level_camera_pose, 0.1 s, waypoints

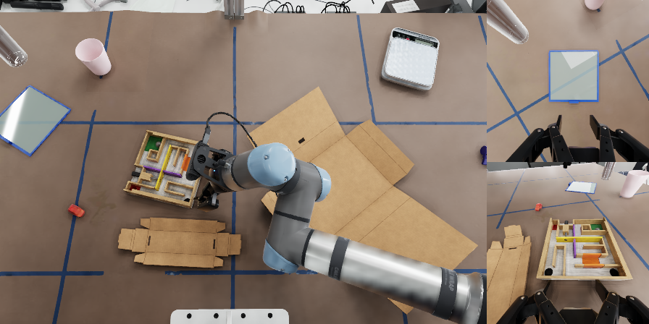R -101 782 230, -53 84 12, 23 0 97, 88. L -641 702 338, 0 100 0, 86 0 -51, 61. Camera 792, 1 94 35, 100 -1 0
R475695308447584512523500597088 L340675334500600500586500449061

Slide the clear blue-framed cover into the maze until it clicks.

R475695307447584512522500598088 L341678336500600500586500448049
